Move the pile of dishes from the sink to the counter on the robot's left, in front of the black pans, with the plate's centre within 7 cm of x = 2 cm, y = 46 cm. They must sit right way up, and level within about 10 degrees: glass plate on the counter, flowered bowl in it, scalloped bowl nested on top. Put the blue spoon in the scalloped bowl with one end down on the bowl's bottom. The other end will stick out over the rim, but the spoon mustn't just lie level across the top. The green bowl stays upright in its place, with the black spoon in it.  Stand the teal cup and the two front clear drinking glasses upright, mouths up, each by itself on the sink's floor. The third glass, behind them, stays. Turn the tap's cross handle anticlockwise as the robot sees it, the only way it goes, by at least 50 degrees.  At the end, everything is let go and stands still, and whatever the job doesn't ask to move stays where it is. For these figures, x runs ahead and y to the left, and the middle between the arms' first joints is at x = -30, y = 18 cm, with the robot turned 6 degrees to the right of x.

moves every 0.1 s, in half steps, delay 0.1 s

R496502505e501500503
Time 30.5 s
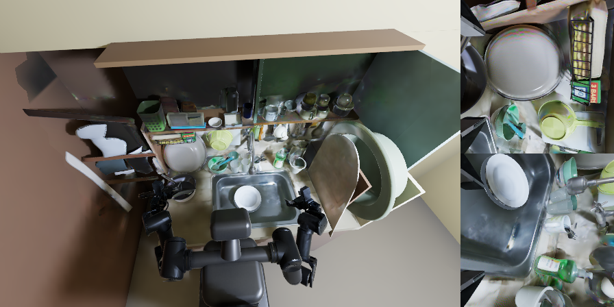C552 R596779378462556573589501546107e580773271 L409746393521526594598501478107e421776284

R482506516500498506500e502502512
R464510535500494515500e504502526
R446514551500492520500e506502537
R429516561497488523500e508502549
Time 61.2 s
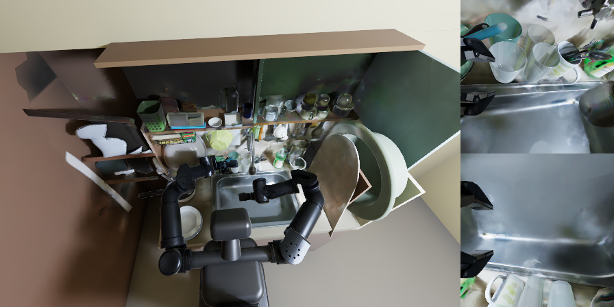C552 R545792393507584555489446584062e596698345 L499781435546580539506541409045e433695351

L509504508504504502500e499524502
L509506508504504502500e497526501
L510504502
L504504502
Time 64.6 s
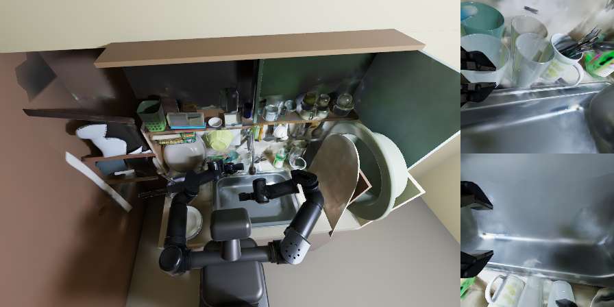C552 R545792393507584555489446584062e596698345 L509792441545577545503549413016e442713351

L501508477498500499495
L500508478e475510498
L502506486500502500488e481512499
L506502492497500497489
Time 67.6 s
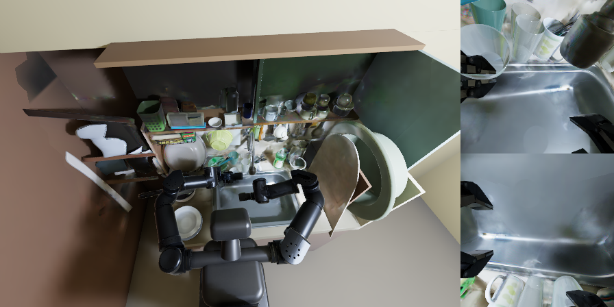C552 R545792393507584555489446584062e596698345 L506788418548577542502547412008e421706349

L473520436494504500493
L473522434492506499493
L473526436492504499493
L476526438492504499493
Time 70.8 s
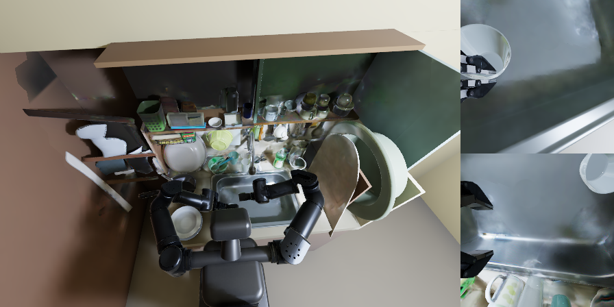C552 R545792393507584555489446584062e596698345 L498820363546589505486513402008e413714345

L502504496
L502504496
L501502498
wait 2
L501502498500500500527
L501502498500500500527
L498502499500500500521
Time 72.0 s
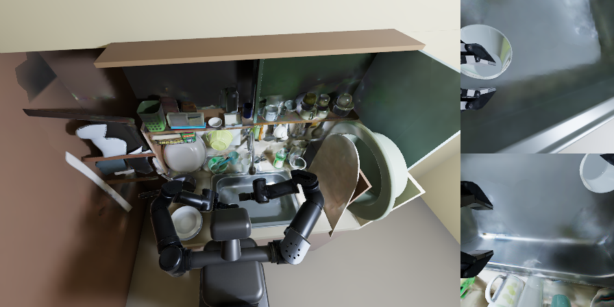C552 R545792393507584555489446584062e596698345 L499821362546588505486513402034e412714345

hold
L494478500
L487456499
L477442514506498496500
L468440524510498491500
L451440544518494484500
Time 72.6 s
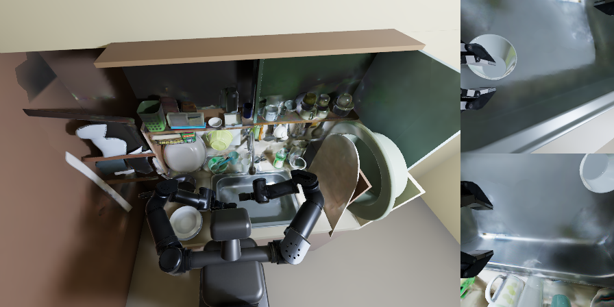C552 R545792393507584555489446584062e596698345 L495812363548588507487515402034e407709343

L438442560524490480500
L450454566523488486500
L475464563519488491500
L490464565517490490500
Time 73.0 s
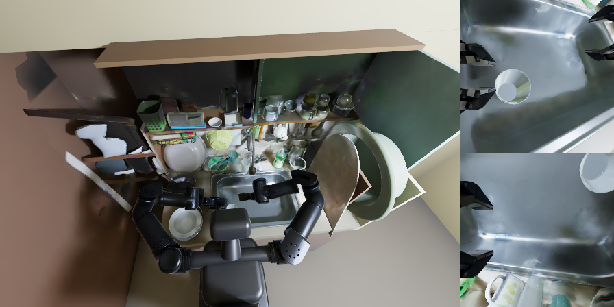C552 R545792393507584555489446584062e596698345 L485802375556579523496531405034e394705335

L493478543511494494500e498488499
L501480544510492496500e509486508
L507476560514490497500
L511470572516488498500
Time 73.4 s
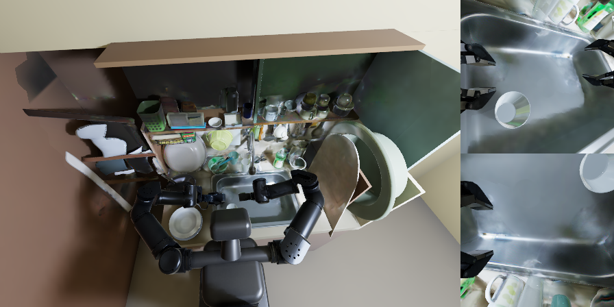C552 R545792393507584555489446584062e596698345 L484797385558574534503539408034e394704335

L510480543510494498500
L511484541510494498500
L513480557512490498500
L519474569514488497500
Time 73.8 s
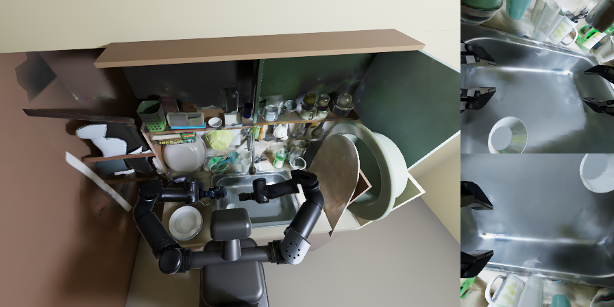C552 R545792393507584555489446584062e596698345 L486793396556570544510547412034e396703337

L513482542510494498500
L511486540509494499500
L513480557512490498500
L519472569514488497500
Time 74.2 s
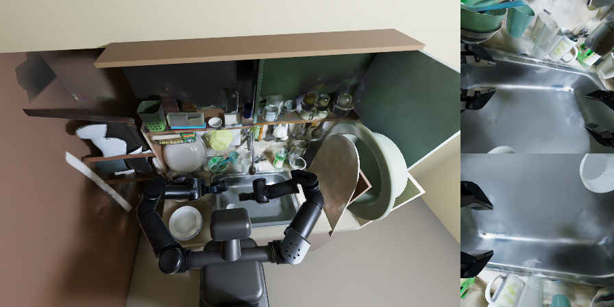C552 R545792393507584555489446584062e596698345 L488789407554566553516554417034e400704339

L511484541510492498500
L513484540510494498500
L514480558512490498500e533496518
L519472569514488497500e541496522
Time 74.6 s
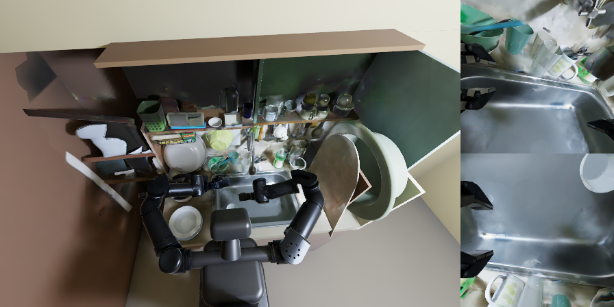C552 R545792393507584555489446584062e596698345 L490786417550560562523560423034e405705342

L513482542509494499500
L511484541510494498500
L514478558512490497500
L517474568514488497500
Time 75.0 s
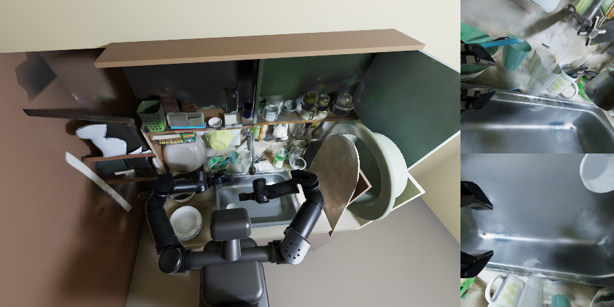C552 R545792393507584555489446584062e596698345 L492781428547554570528565430034e411705345

L513484540509492499500
L511488535507494499500
L512484544510492498500
L513482547510492498500
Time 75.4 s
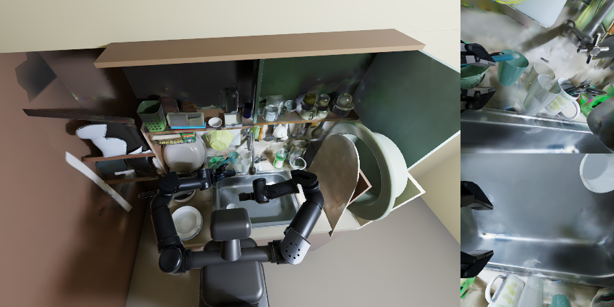C552 R545792393507584555489446584062e596698345 L494778438542549576533570437034e417707347

L513486536507494499500
L510488528507496499500
L508490521505496498500
L507492518
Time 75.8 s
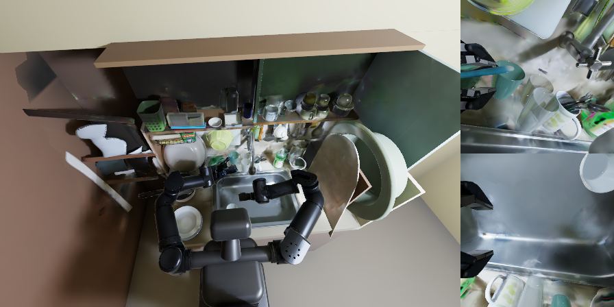C552 R545792393507584555489446584062e596698345 L496775445540544581537573442034e421709349

L506494516503498499500
L505494513
L506494511504498500500
L508492512
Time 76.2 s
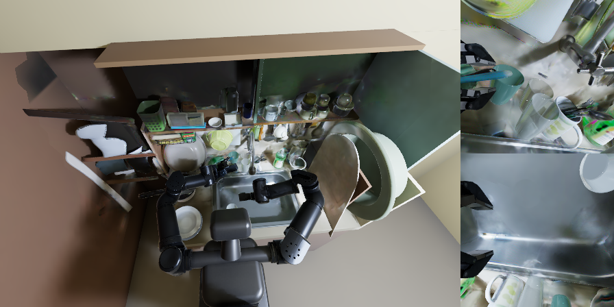C552 R545792393507584555489446584062e596698345 L496774448538543582538574444034e424710349

L508496512503498499500
L504496510
L505498504
L504498502
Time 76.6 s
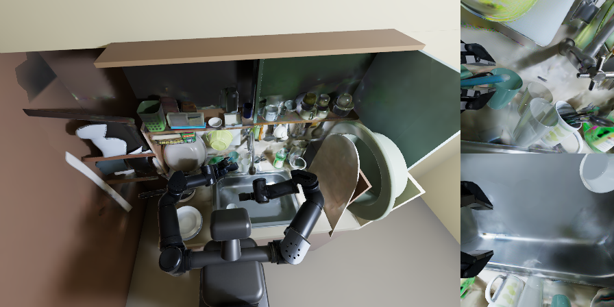C552 R545792393507584555489446584062e596698345 L497773450537541583539574446034e425710349

L506498500
L504498500
hold
hold
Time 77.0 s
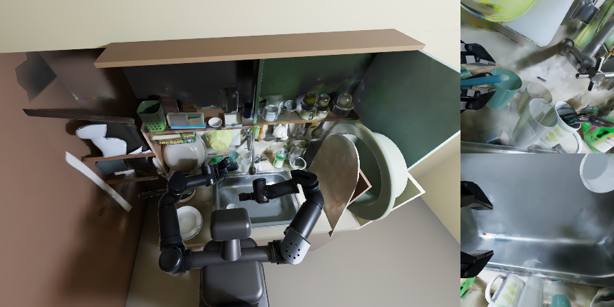C552 R545792393507584555489446584062e596698345 L497773451537541583539574446034e426711350

hold
L508508517504500502500
L516514533508500506500
L519522536508500506500
L516522535505500504500
L509520530
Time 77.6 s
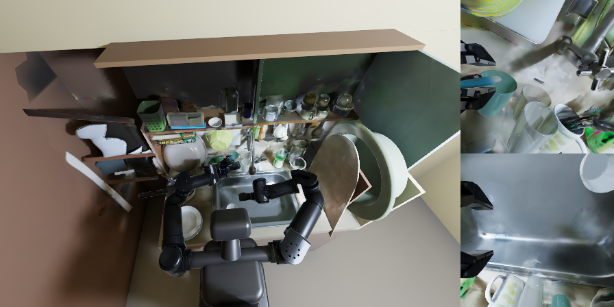C552 R545792393507584555489446584062e596698345 L501775457537538585537578450034e434715350

L509514525
L508512523
L508512523
L506502511502498501478e518522494
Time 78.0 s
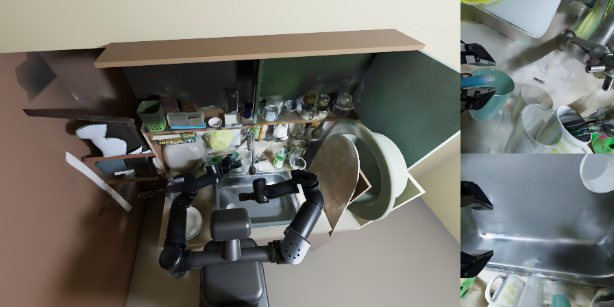C552 R545792393507584555489446584062e596698345 L503778462537538585536579450034e441719350

L505494498502498501478
L504496495499498497474
L498498499500500500485
L497498501500500500495
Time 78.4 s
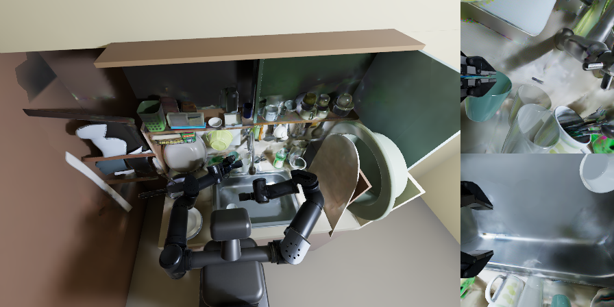C552 R545792393507584555489446584062e596698345 L504778462536537586536579450005e443721349

L497498501
L497496501
L497496503
L498482499
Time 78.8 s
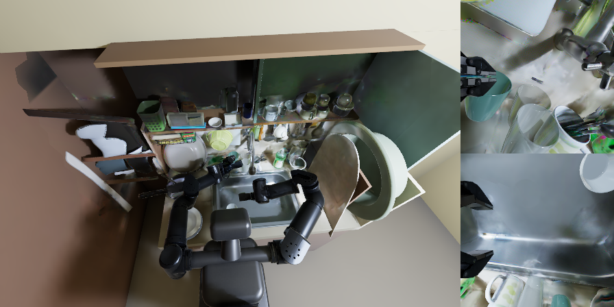C552 R545792393507584555489446584062e596698345 L504778462536537585536579450004e442721349

L502468494
L504456491
L503454488
L500446485
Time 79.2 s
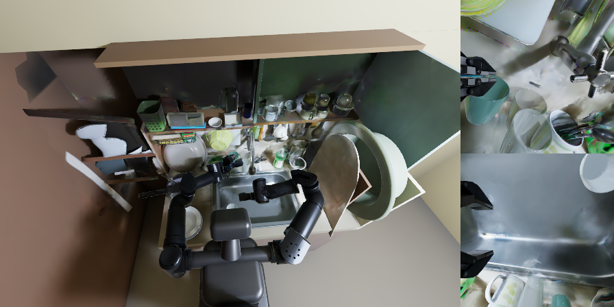C552 R545792393507584555489446584062e596698345 L504772461536538586536579450004e439716350

L500436480
L499438482
L498444484
L499470491
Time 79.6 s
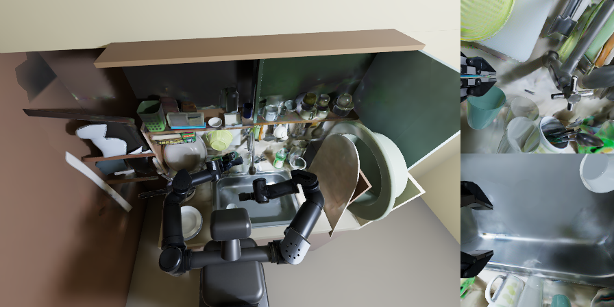C552 R545792393507584555489446584062e596698345 L504761457536538585536579450004e433709351

L501486498e492502499
hold
hold
hold
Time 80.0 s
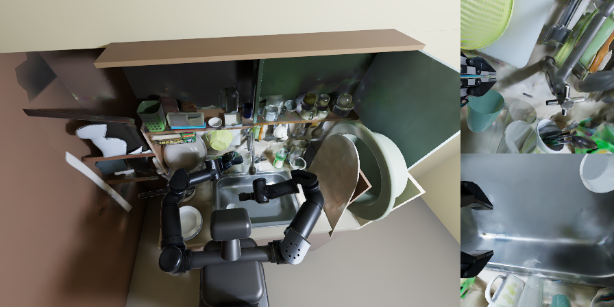C552 R545792393507584555489446584062e596698345 L503758456536537586536579451004e430708351

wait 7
L495502476
L489504454
L484504439
L485504433
